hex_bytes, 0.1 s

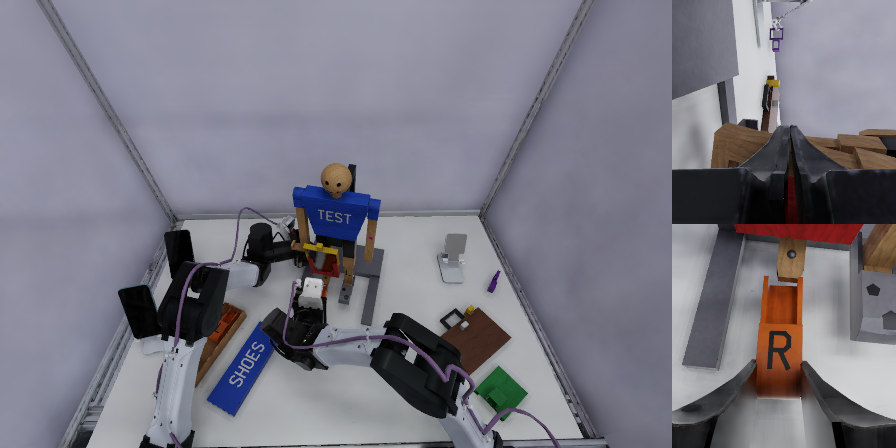R -56 776 432, 17 33 93, 98 -4 -17, 31. L -39 718 580, 92 12 36, 13 -99 -2, 0. Camera 836, 0 72 69, 100 0 0

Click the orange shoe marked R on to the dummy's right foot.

8138008487FF812801FFF7F77FB7F78108037E6FFF
